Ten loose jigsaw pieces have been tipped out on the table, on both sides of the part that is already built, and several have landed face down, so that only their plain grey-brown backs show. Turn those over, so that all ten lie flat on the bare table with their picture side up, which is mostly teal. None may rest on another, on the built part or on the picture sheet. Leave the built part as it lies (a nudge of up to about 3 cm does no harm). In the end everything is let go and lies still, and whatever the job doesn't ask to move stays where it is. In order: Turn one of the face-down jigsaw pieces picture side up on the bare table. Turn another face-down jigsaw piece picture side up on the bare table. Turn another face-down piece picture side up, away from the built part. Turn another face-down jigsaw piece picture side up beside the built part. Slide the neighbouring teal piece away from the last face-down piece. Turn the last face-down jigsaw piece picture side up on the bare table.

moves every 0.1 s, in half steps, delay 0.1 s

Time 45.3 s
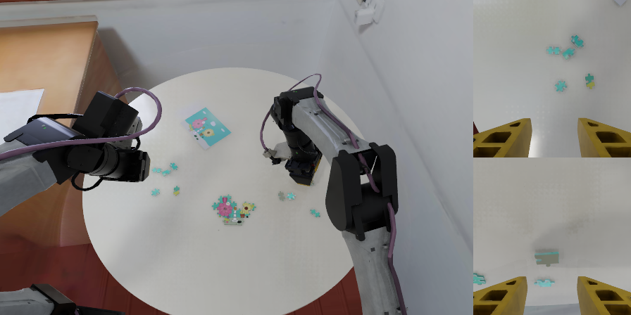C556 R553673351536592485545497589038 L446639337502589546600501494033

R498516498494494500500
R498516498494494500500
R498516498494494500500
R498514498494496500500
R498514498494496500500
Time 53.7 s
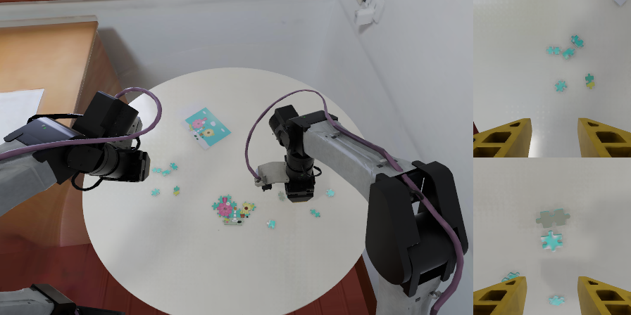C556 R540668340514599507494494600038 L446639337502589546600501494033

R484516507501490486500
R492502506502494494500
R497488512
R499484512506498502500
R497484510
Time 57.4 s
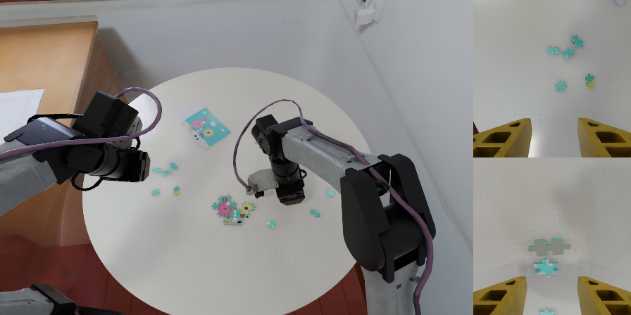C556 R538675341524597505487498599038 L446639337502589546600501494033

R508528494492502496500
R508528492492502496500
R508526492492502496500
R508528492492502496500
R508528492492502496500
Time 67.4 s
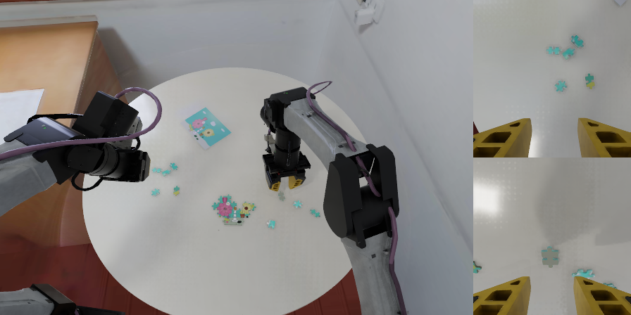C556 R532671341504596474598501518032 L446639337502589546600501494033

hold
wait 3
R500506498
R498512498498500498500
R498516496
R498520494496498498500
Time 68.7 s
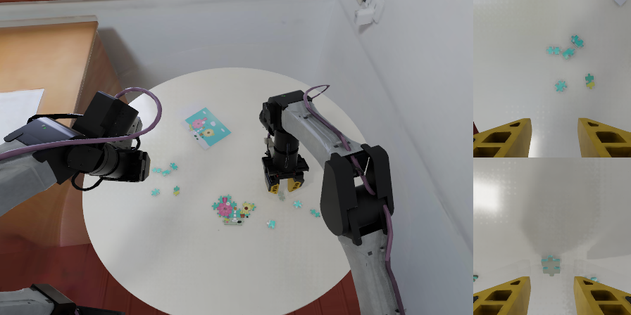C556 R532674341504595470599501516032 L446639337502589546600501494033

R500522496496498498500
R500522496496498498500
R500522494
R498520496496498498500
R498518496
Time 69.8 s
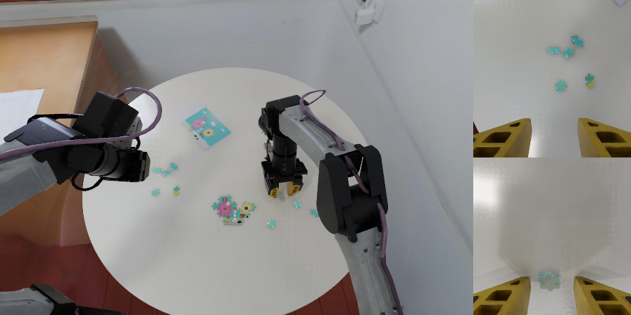C556 R533678340506594466599500516033 L446639337502589546600501494033

hold
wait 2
R498502498500498500477
R498502498500500500477
R498502500500500500487
hold
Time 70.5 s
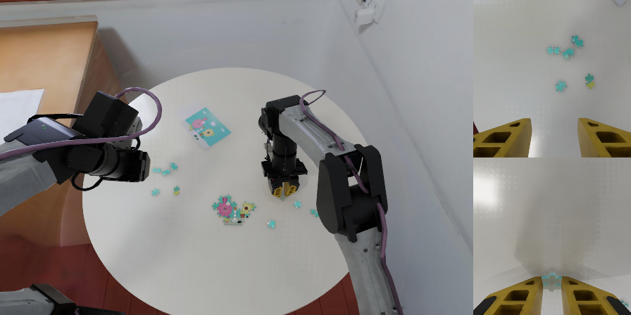C556 R533678340506594466599500516014 L446639337502589546600501494033

hold
hold
R500502500500500500506
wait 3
R500484500506498502500
R500468502510498501500
R499444512532494506500
R497418526555490511500
R499400550579482518500
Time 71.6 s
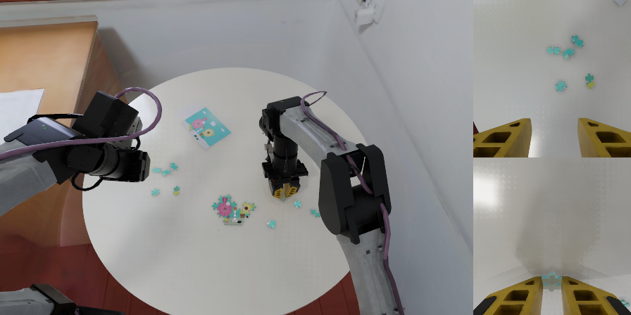C556 R533677338505595468599500516014 L446639337502589546600501494033

R497394582599476522500
R504402604610470526500
R511412620614468528500
R521418625616468530500
R529412627618470531500
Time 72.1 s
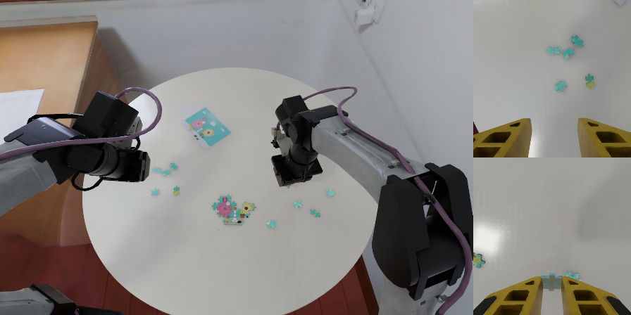C556 R535664344492599515596503529014 L446639337502589546600501494033

R530406614616470534500
R526396603614468534500
R527394589610468532500
R530394576608470530500
R536396564604472528500
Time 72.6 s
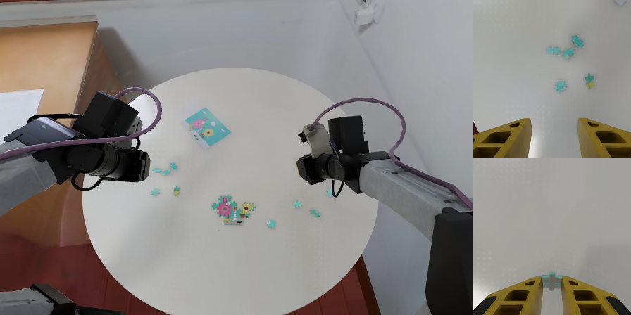C556 R547661355471576558591504540014 L446639337502589546600501494033

R537396554600474526500
R539396548596476525500
R536404542591476523500
R538434532579480518500
R539456522569484516500
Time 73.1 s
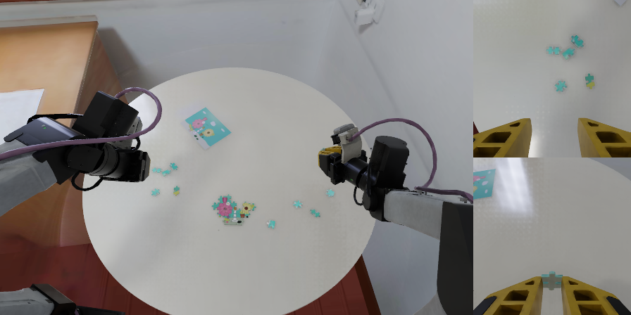C556 R559657361456541580588502548014 L446639337502589546600501494033

R537494514549492511500
R535526510530498506500
R514524503522496503500
R498512500522492501500
R497488490526492499500
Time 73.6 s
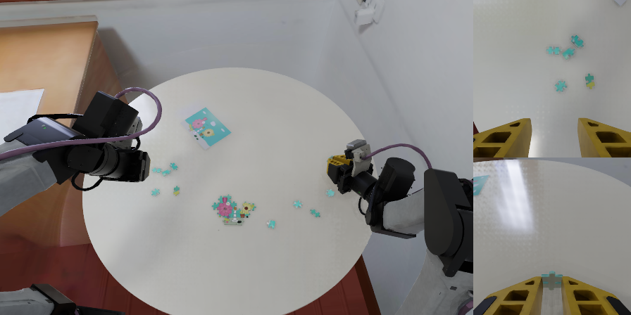C556 R566669363452529583587504549014 L446639337502589546600501494033

R503480482528492496500
R518478455526492497500
R526482434524490497500
R535488404510488501520
R538490384500488506520
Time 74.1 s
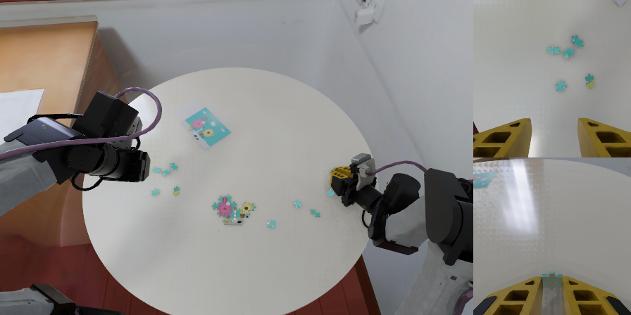C556 R569673355449525582586506551017 L446639337502589546600501494033

R519462415502488502513
R505448450502490500500
R489432481502490496500
R485424489500492496500
R489444479481502489500
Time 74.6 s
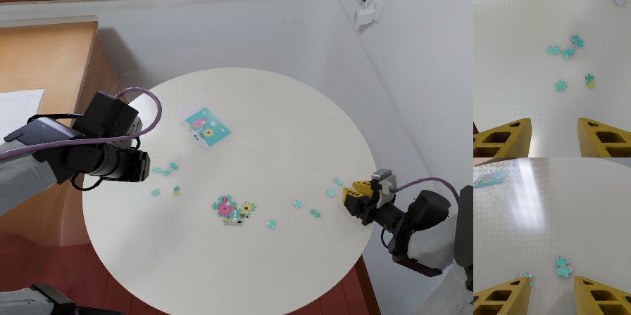C556 R575669343447527580584512552033 L446639337502589546600501494033

R492468468465510484500
R493496446443520475500
R498522426426528470500
R495522404420534464500
R496514390420536460500
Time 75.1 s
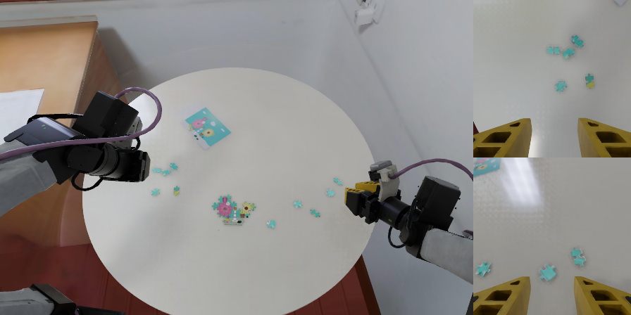C556 R572662336456551573589516542033 L446639337502589546600501494033

R494490386426538458500
R496470388429540456500
R488454389434538458500
R480442387436534462500
R457406448468516472500
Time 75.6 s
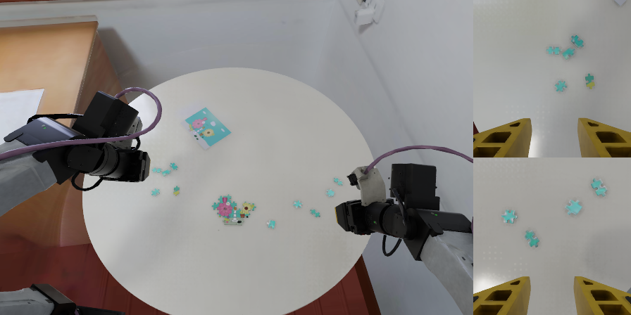C556 R564656318481586548597509523033 L446639337502589546600501494033

R437374514501498482500
R458402532513496489500
R485448525512502493500
R510488501504506496500
R512494501504506496500
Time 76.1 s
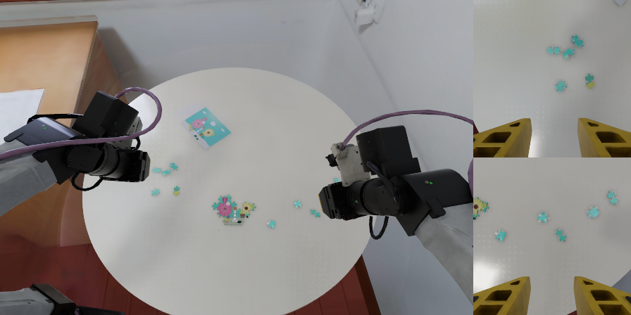C556 R553640318486590542597503526033 L446639337502589546600501494033

R508490506508504498500
R509486510510504497500
R507486512512504497500
R507486512512504497500
R507486514512502497500
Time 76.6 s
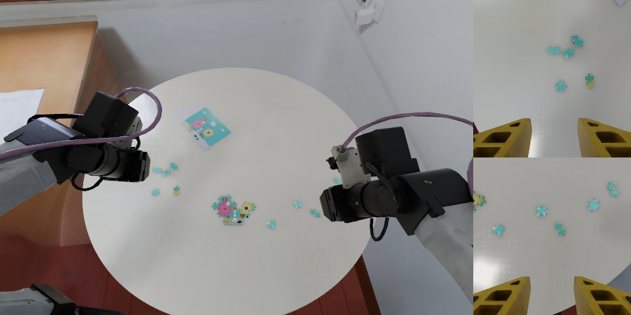C556 R554640317487591540597503525033 L446639337502589546600501494033

R507486512512502497500
R507486512512502497500
R507486512512502497500
R507486512512502497500
R507486512512502497500
R505486512512502499500
R503486510510502499500
R502490508508500500500
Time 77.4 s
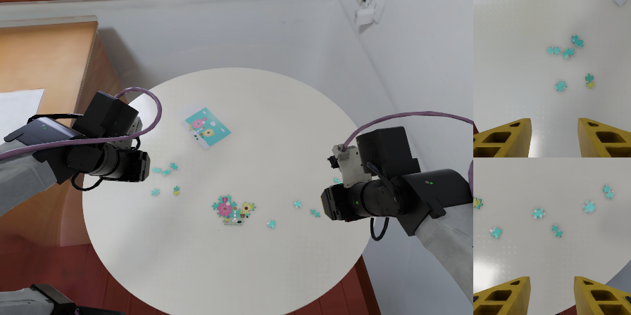C556 R554639318488590542597501524033 L446639337502589546600501494033

R502494506
R500496504
R500496504
R500496504
R500496504
R500496504
R500496502
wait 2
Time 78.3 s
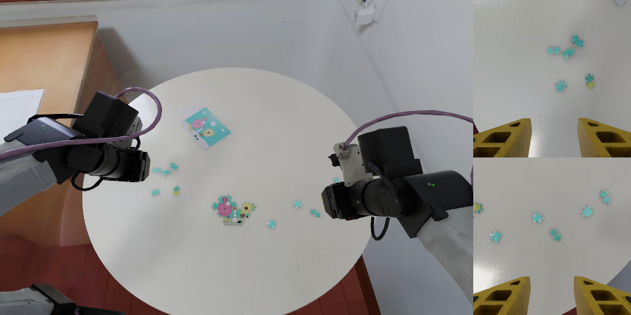C556 R554639318489589544597500524033 L446639337502589546600501494033

hold
hold
hold
hold
hold
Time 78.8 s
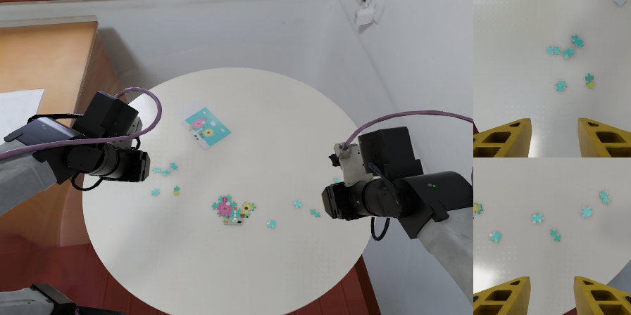C556 R554639318489589544597500524033 L446639337502589546600501494033

hold
hold
hold
hold
hold
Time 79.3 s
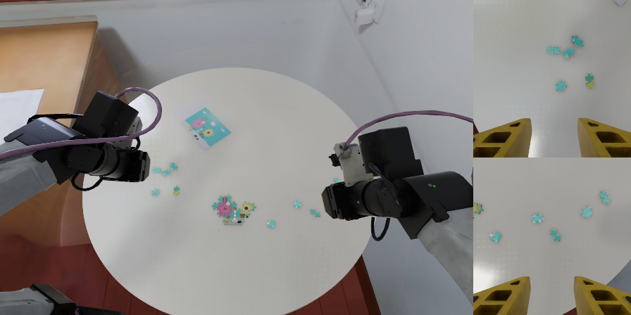C556 R554638318489589545597500524033 L446639337502589546600501494033

hold
hold
hold
hold
hold
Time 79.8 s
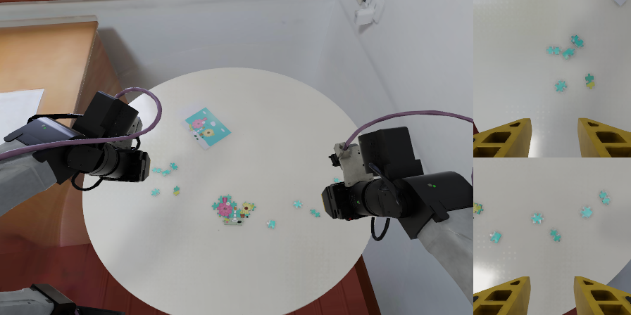C556 R554638318489589545597500524033 L446639337502589546600501494033

done
